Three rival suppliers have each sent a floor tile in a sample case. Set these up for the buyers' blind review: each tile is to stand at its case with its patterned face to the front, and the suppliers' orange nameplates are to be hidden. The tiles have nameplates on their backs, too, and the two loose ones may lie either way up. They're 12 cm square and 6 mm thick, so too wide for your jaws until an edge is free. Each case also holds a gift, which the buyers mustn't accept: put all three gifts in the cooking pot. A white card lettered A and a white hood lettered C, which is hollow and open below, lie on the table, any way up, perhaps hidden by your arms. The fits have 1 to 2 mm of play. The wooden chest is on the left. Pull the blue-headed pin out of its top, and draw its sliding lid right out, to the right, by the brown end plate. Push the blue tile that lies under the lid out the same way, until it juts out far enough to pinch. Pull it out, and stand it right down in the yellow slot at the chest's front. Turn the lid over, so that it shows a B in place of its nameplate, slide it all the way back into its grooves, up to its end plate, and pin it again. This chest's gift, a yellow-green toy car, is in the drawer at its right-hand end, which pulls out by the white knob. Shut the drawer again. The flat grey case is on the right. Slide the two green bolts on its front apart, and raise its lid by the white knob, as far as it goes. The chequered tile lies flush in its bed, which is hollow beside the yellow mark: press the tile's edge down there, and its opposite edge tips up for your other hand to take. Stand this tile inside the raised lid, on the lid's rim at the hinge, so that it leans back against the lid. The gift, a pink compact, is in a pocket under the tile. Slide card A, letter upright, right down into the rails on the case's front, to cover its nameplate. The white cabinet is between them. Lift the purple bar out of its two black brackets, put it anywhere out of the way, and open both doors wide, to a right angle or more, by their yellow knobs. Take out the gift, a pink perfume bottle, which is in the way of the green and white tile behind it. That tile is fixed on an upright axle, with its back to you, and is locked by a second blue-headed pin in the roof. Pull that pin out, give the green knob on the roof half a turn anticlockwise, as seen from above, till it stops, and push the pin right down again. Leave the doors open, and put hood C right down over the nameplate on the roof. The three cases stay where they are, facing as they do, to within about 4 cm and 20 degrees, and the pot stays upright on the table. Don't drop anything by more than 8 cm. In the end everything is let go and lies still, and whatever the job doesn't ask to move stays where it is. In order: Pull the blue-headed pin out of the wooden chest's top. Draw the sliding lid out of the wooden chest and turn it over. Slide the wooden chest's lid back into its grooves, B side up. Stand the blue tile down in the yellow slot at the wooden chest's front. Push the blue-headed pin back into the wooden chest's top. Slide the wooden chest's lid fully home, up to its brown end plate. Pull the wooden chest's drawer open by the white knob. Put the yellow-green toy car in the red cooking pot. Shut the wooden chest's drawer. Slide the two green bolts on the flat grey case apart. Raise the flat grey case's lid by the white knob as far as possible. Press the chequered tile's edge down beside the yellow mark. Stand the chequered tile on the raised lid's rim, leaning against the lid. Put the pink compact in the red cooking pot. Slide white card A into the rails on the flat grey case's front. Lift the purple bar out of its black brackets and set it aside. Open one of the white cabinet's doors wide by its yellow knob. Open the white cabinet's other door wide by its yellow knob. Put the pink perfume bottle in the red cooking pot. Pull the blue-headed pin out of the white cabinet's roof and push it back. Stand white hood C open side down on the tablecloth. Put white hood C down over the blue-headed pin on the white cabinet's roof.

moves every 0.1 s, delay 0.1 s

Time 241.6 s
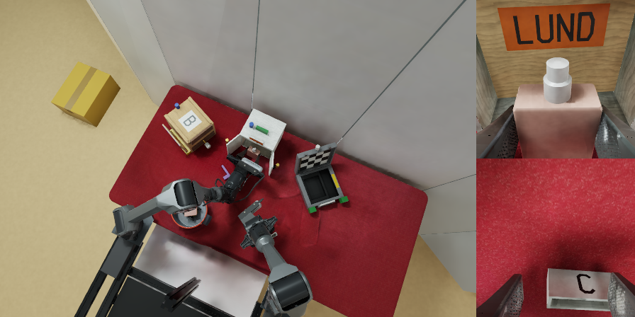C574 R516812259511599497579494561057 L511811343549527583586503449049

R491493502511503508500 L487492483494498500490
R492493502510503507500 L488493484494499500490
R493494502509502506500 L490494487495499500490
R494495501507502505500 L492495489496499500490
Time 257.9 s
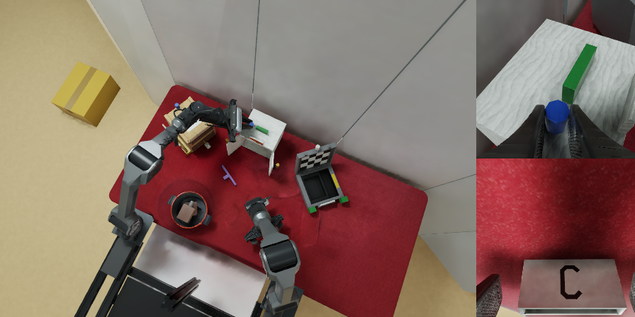C574 R524819256524589460586499551088 L509777360586551500499502400016

R504503497 L503500505500498499492
R504503497 L502500505
R503503498 L502500505
R503503498500501500469 L503495505
R503503498500501500469 L503491505
R503502498500501499483 L502486504
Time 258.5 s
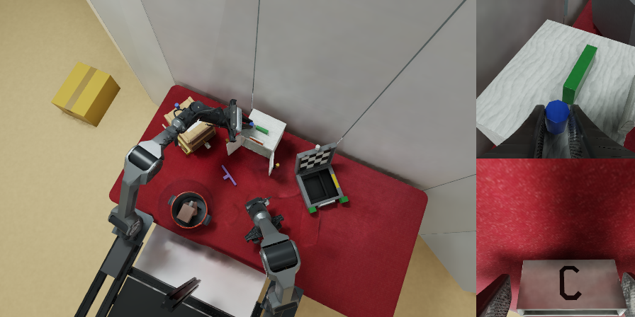C574 R524820256524589460586500550071 L509777360586551500500501400016

R503502498500501499490 L502483504
R503502498500501500490 L502480504
R502502498500500500490 L502478503501499497490
R502502498 L502478503502499497490
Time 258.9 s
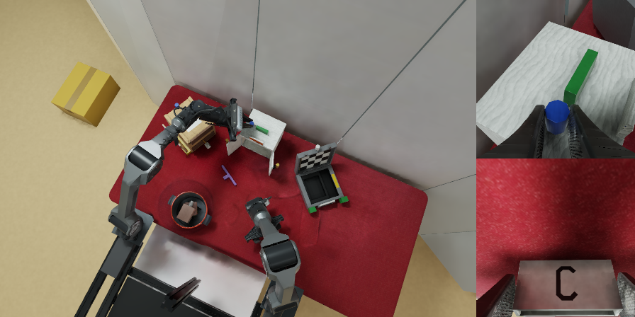C574 R524820256524589460587499550067 L509776360585552500500500400016

R503502498 L502479503502499497490
R503502498 L502478503502499497490
R502502498 L502479504502499497490
R502502498 L502481504502499497490
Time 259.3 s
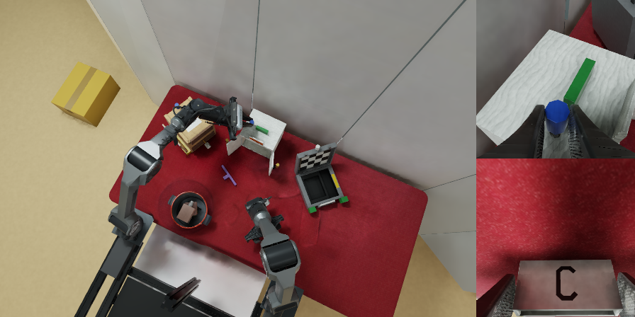C574 R524820256524589460587499550067 L509772360586552501501500400016

R503502498 L502486503
R503502498 L501490502
R503502498 L501492501
R502502498 L501492501
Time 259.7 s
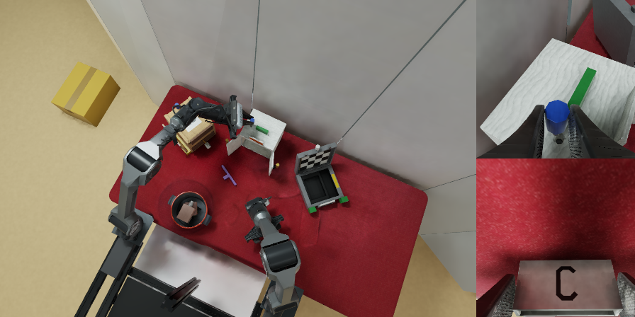C574 R524820256524589460587499550067 L509770361586551502501501400016

R502502498 L501492502
R502502498 L501492502
R502502498 L501492501
R502502498 L501492501
R502502499 L501493501
R502502500 L501492501
R501501500 L501493502
R501501500 L501493501
L501493501
L501493501
L501492501
L501493501
L501493502
L501494502
L501494501
L501495501
L501495501
L501495501
L500495501
L500495501
L501495501
L500496501
L500496501
L500496501
L501496501
L501496501
L500496501
L500497501
L501497501
L501497501
L500497501
R501498500 L502497503500496499490
R501495500 L504497504500492499490
R498491501503500501490 L506499506499486499490
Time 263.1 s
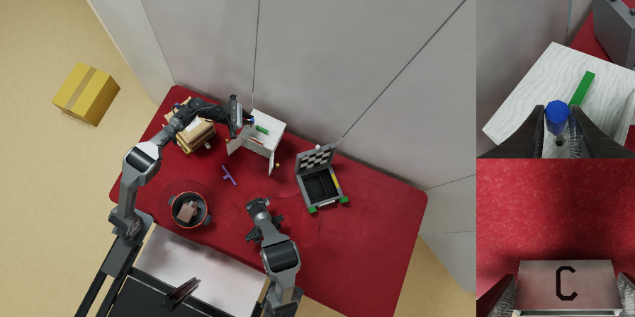C574 R524820256523589460587499550067 L509769361586550503502502400016

R496487501506500503490 L509501507499481499490
R490484504513500506490 L512500503499484499490
R485483507517500508490 L515499500499489499490
R482484508520501510490 L512499496499494499490
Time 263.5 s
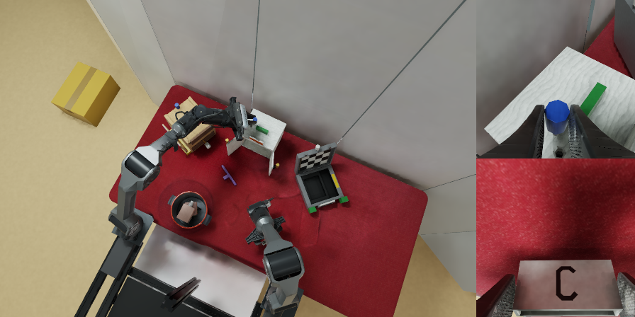C574 R524817255520592467587498550067 L512769361585550516517502401016

R480484508521501511490 L508499494500496500490
R479484508522501512490 L501500493
R479483508522501512490 L496501492
R479482508522501512490 L494501490
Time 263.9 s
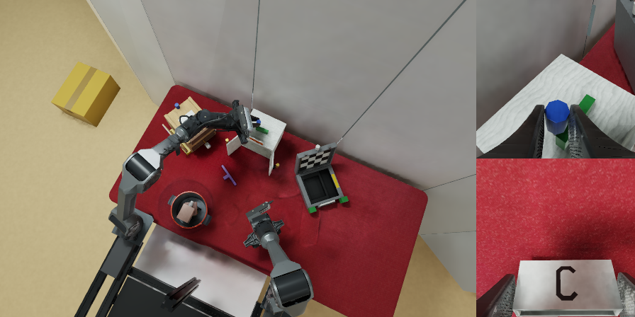C574 R520813257509599489587497549067 L515769358584550518520501402016

R479481508522501512490 L496501488
R480480507522501513490 L499501486
R480479508523501513490 L502501485
R484482512523502512490 L505501486
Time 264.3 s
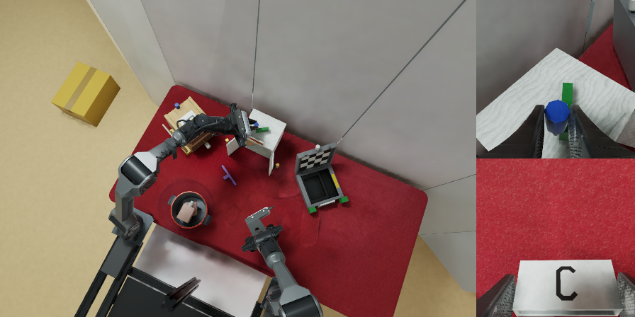C574 R515809257497599512588497547067 L513769355584551520522502402016

R488485517523502511490 L508501486
R496494529523502508490 L511500487
R503501539522502505490 L513500488
R503500533516502503490 L510500491
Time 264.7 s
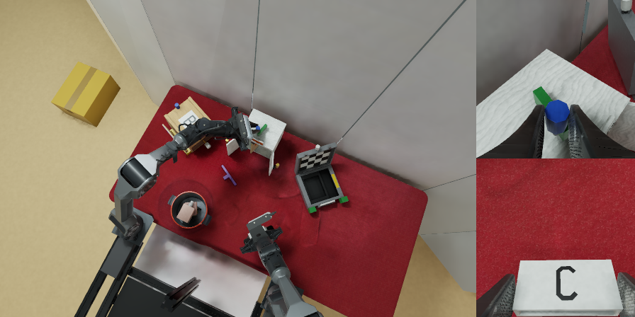C574 R513808262487593535590496544067 L514769352584551520522503402016

R505505533515500503490 L512499494
R507511534516499504490 L514499497
R504514534518498507490 L515500500
R499512532519497509490 L516502502
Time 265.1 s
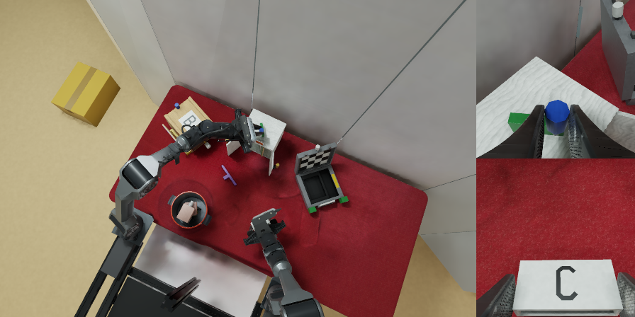C574 R516812271485585550591492541067 L518768350584550519521502402016

R494506525518496512490 L513503506
R492502520517497513490 L511504509
R490498514513497512490 L508504508
R491495511510497510490 L505504508
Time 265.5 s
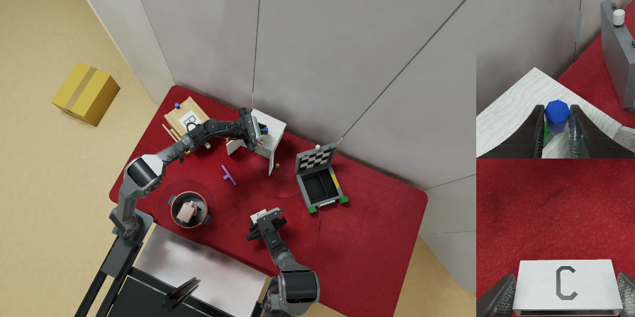C574 R515816277474573563591497541067 L522767351585550518521501402016

R494495508506498506490 L503503508
R496496506504498503490 L502503508
R497497505 L501503508
R498498505 L501503508
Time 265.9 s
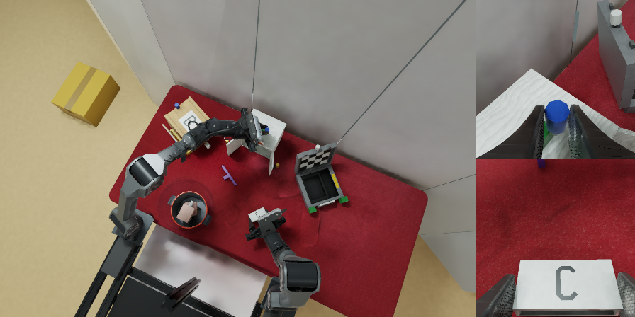C574 R514816278468567567591501542067 L522768350585551517519500402016

R498498505 L499503505
R498498505 L496504501
R498498505 L490504498
R498498505 L485502494
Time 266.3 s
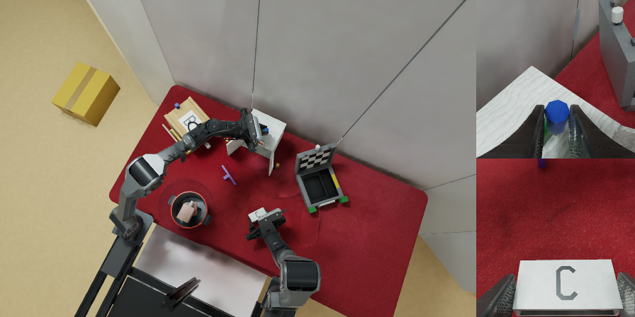C574 R514816278468567567590501543067 L522769350584551517520501402016

R498498505 L478500501
R498498505 L473499510
R498497505 L479499513
R499497504 L481500516
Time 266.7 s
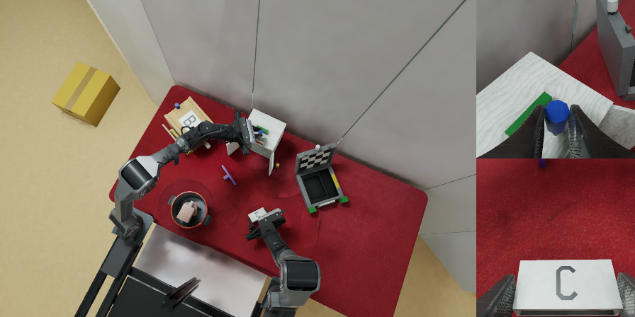C574 R514816278468567567590501543067 L515769349584551519520502402016

R499497505 L483501514
R499498505 L483501512
R499497505 L487500513
R499497504 L491500512
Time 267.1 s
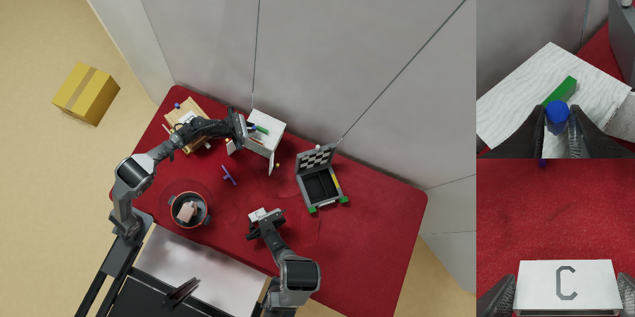C574 R514816278468567567590501543067 L510769354584551520521502402016

R499497504 L495500511
R499497505 L497500511
R499497505 L498503510
R499497505 L499506510
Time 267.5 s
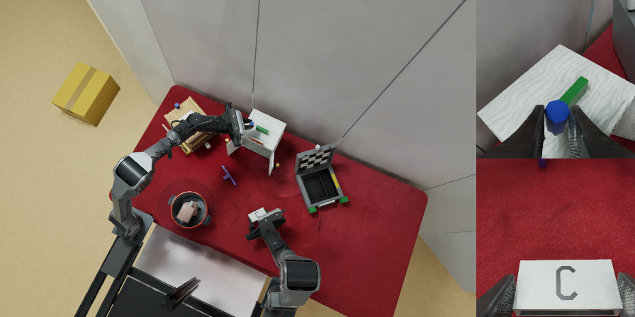C574 R514816278468567567590501543067 L508767357585549520521503402016

R499497505 L501507511
R499497505 L501507510
R500498504 L500507507
R500499502 L499507505
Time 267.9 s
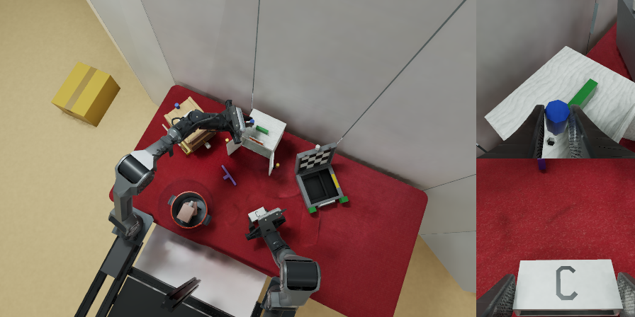C574 R514816279468566567590501543067 L509767359585549520521503402016

L499506504
L499506504
L499506503
L499506503
L499506503
L499507503
L499507504
L499506503
L499506503
L499506503
L499506503
R500502500 L498507505
R500503500 L497507505
R500507500 L498506504
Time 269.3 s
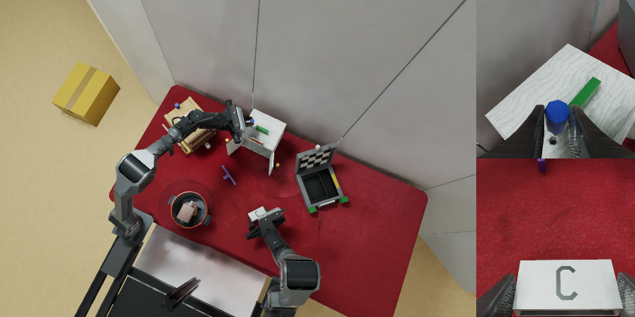C574 R514816279467566567590501543067 L509768360584550519521502402016

R500509500 L499505503
R501509501 L499504501
R502507501 L499502501
R503504501
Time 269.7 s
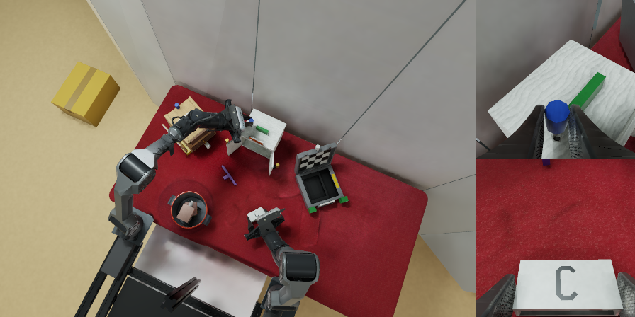C574 R513818279466566567590502544067 L508769360584550520521502402016

R503502501
R503501500
R503500500
R503500501500502499522
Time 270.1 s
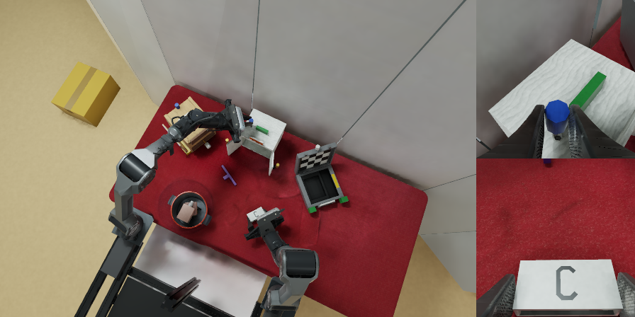C574 R512819279466566567589501545067 L508769360584550520521502402016

R503501500500502499522
R503501500500502499513
R503501500 L500502500
R502501499
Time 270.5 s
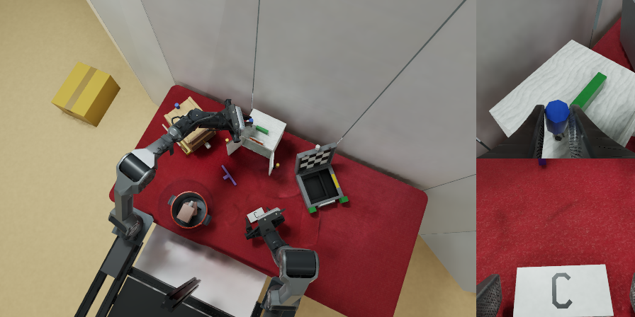C574 R513819279467566568590501543088 L508769361584550520521502402016

R501501498
R501501498
R501501498
R501498499
R501496499499500498500
R501493500497499495500
R502490501495498492500
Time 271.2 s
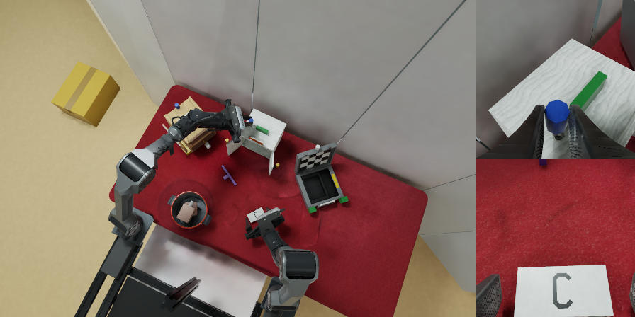C574 R513818279467566567590500544088 L508770361584550519521502402016

R502492502492497488500
R502495502489497485500
R502498502485498484500
R503499501483500484500
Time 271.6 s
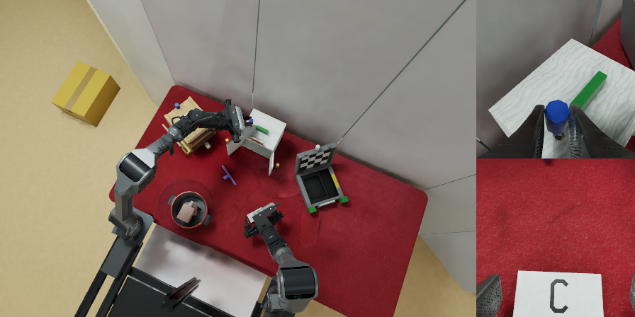C574 R513816281474575560587491549088 L508770361584550519521502402016

R503498500482502485500
R502498499481502487500
R502497499480503488500
R501497498479503488500
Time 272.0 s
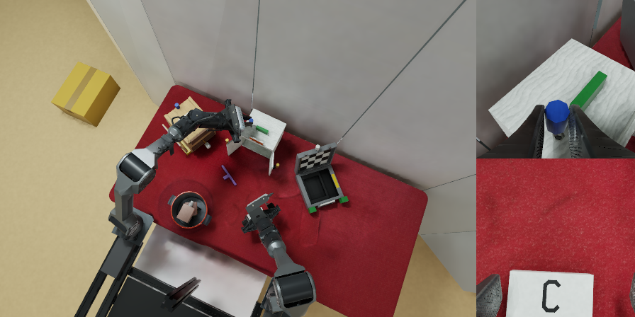C574 R513815283487589545585487551088 L508770361584550519521502402016

R502500495477504489500
R502501493476505490500
R502501493476507491500
R501501493476507492500
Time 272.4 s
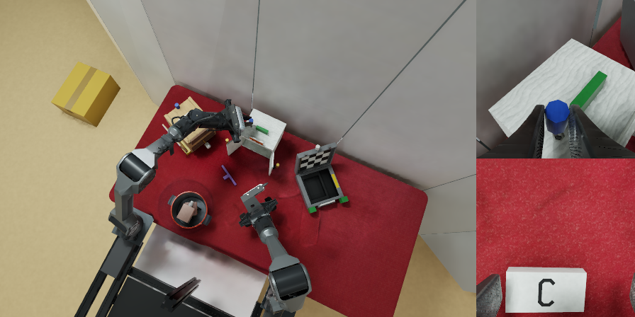C574 R513814284500597524585487551088 L508770361584550519521502402016

R501500492476507493500
R500499492475507494500
R500499491476507495500
R500498491477506496500
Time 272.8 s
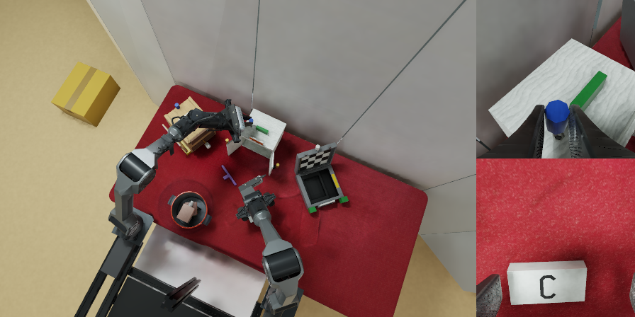C574 R513814285509600501588492546088 L508770361584550519521502402016

R501498491481505497500
R501498491485504498500
R502498492490502499500
R503499493494501499500
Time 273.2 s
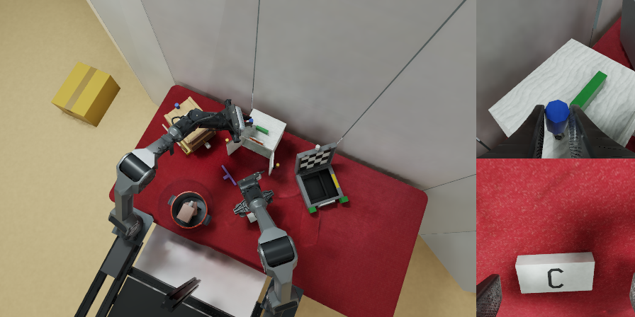C574 R512814285512598483590497544088 L508770361584550519521502402016

R503499493496501500500
R503499494497501500500
R502499494497501500500
R502499494497501500500
R502499494497501500500
R502499494497501500500
R502499494497501500500
R502499495
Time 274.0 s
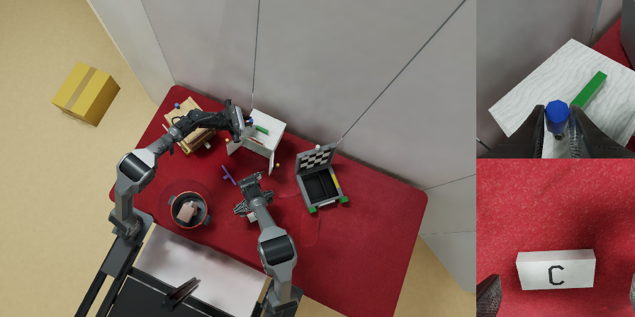C574 R512813284512597481590498543088 L508770361584550519521502402016

R502499496
R501500498
hold
hold
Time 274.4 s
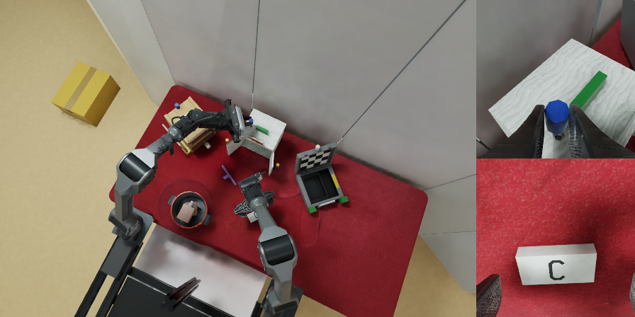C574 R512813283512597479590498543088 L508770361584550519521502402016

hold
R499508497498499499500
R499515495496498498500
R499523493495497498500
R499527492495497498500
R498522494498497499500
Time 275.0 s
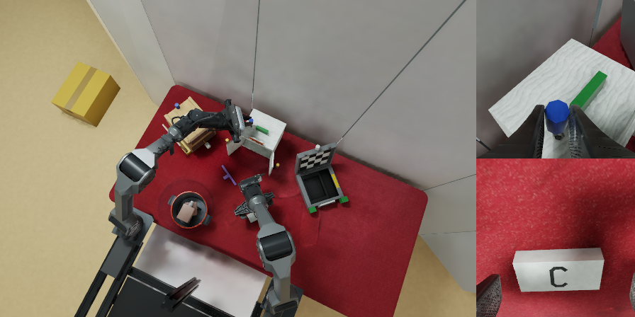C574 R513818281513596474590499543088 L508770361584550519521502402016

R498515496
R499508499
R499505500
R499503500501498499469
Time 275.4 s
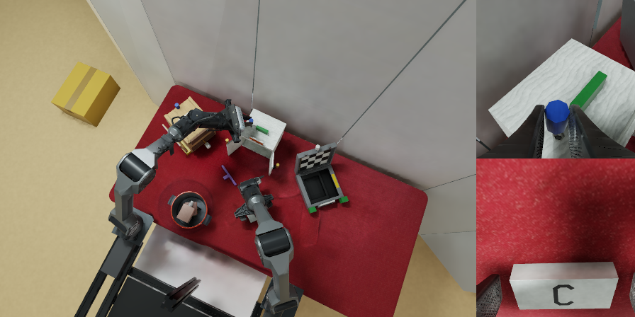C574 R513822280513595473590500544088 L508770361584550519521502402016

R499503500500498499469
R499503500500498499483
R499503500500498499490
R499503500500498499490
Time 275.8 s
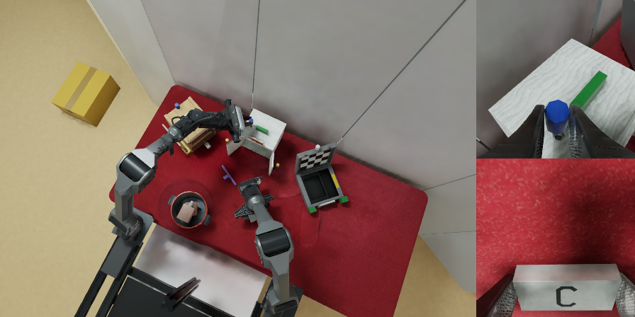C574 R512822280513595473590500544068 L508770361584550519521502402016

R499503500500498499490
R500502500
R500502500
R500498500
R500494500
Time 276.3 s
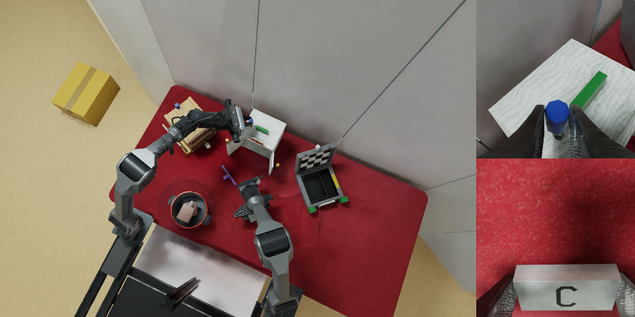C574 R512822280514595473589499545068 L508770361584550519521502402016

R501487500502501502490
R501479501505502504490
R503474504510505508490
R504473506513508511490
R505475508517510513490
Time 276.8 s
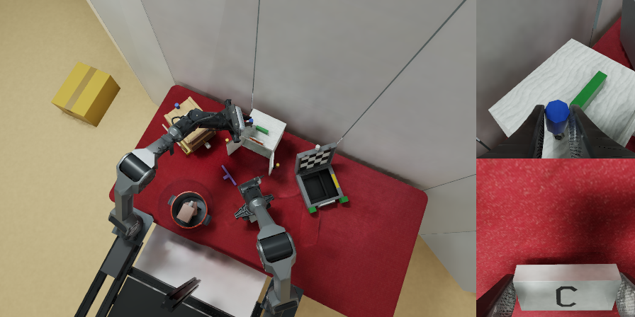C574 R513818280510597478590501544068 L508770361584550519521502402016

R505476509519511514490
R505475510521511513490
R505474511522511513490
R506474512523511511490
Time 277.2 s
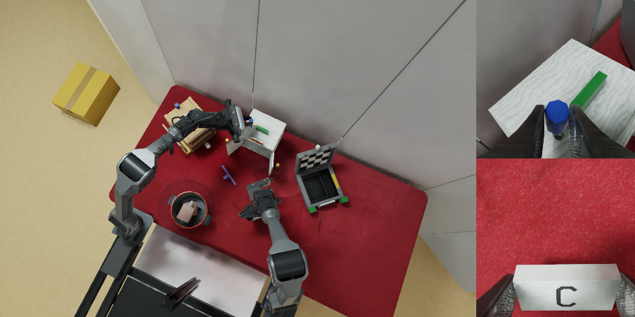C574 R515811281495600495593506535068 L508770361584550519521502402016

R506473513523511511490
R507473513524511509490
R508472513524511508490
R509471514525511507490
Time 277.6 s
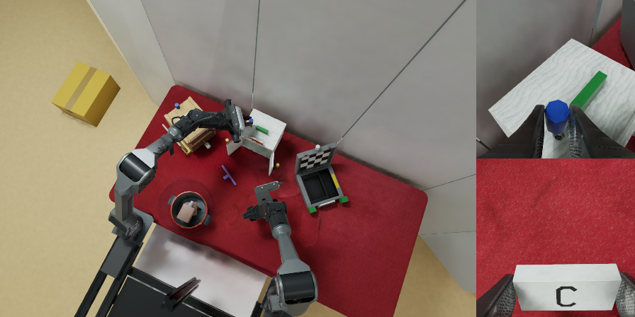C574 R516805283485597519596509527068 L508770361584550519521502402016

R509469514525511506490
R510468514526511505490
R511467514526511504490
R512466514526511503490
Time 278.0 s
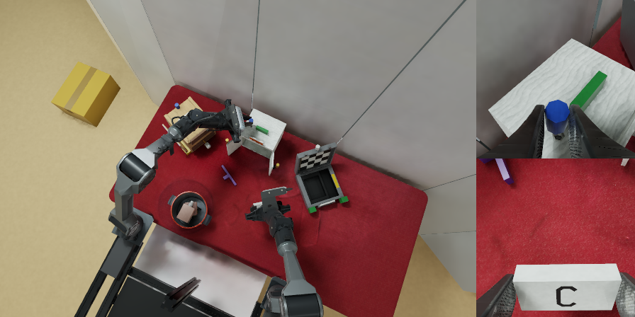C574 R518798286483589543598510519068 L508770361584550519521502402016

R513465513526512502490
R514464513527512501490
R514463513527512501490
R513461513527512500490
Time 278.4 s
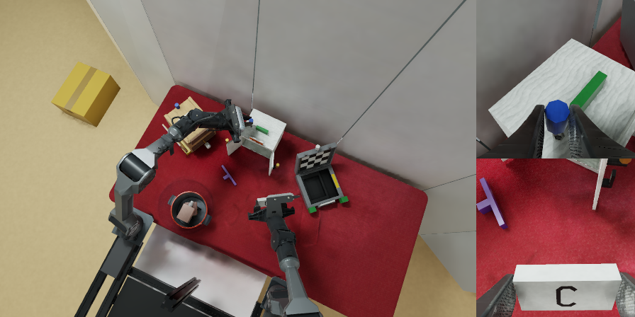C574 R522790289488574566599507511068 L508770361584550519521502402016

R513459512526512500490
R514457511526512498490
R517457511525513497490
R518458510524513495490
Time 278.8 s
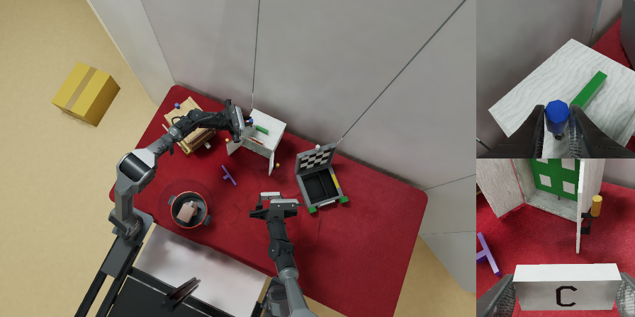C574 R524780293496555583600505502068 L508770361584550519521502402016

R518458508523513495490
R515464505519511496490
R514470503515509497490
R510479501509506498490
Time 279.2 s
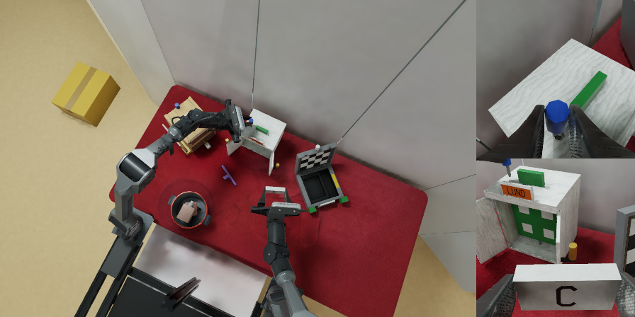C574 R528770296508537593600500491068 L508770361584550519521502402016

R507485500506504499490
R505489499504503500490
R505489499504503500490
R505490499504502500490
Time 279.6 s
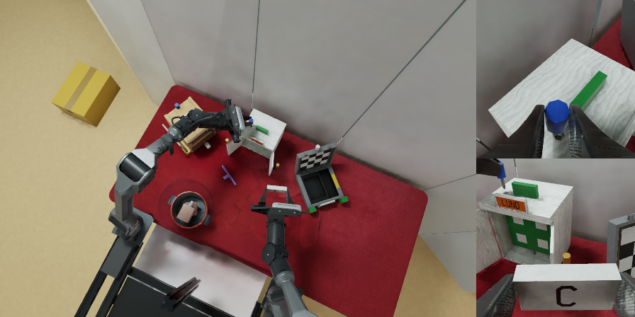C574 R529769296511534593599499489068 L508770361584550519521502402016

R505490499504502500490
R505490499504502501490
R505490499504502501490
R505490499504502501490
R505490499504502500490
R505490499504502500490
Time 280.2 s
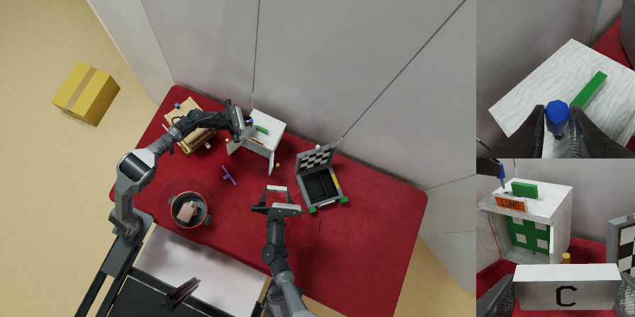C574 R529769296511534593599499488068 L508770361584550519521502402016

R504491500503502500490
R504493499503501500490
R503493499503501501490
R503493499503501501490
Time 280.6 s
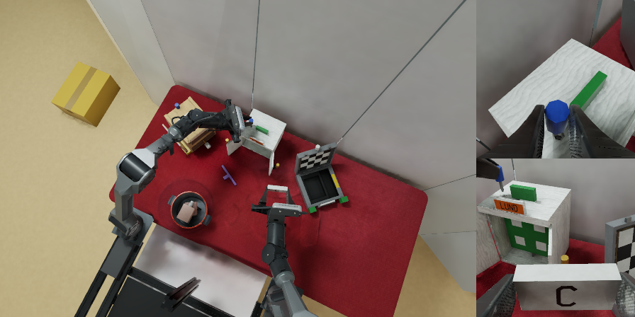C574 R529768296512533594599499488068 L508770361584550519521502402016

R503492500
R503492500
R503493499
R503493499
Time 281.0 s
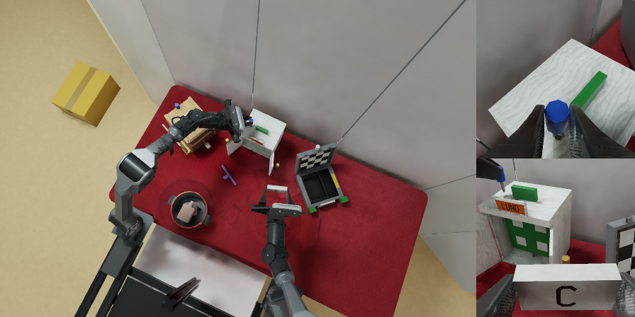C574 R529768296511533594599499488068 L508770360584550519521502402016

R503493499
R503493499
R503493499
R503493500 L501500499
R503494500 L501501498
R503494499 L501503497
R503493499 L501505498
R503493500 L501506499
R503494500 L501507501
R503494499 L501507502
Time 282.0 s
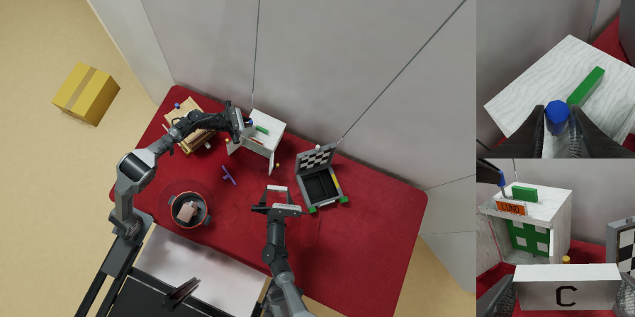C574 R529768296511533594599499488068 L508771360584550519521501402016

R503493499 L501508502
R503494499 L500510502
R503494500 L500509502
R503493500 L500508502
